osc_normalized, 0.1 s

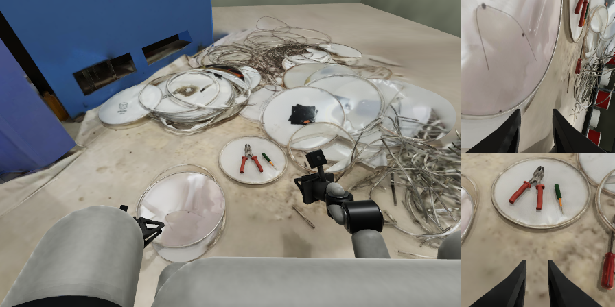R 470 -157 217, 75 31 -58, 38 -93 -1, 20. L 361 294 99, 51 -70 -49, 29 -40 87, 28. Base. Camera 64 60 748, 70 1 -71, 1 -100 0

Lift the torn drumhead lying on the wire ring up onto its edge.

[0.000, 0.000, 0.000, 0.000, 0.000, 0.000, 0.53, 0.000, 0.000, 0.000, 0.000, 0.000, 0.000, 0.38, -0.005, 0.029, -0.006]
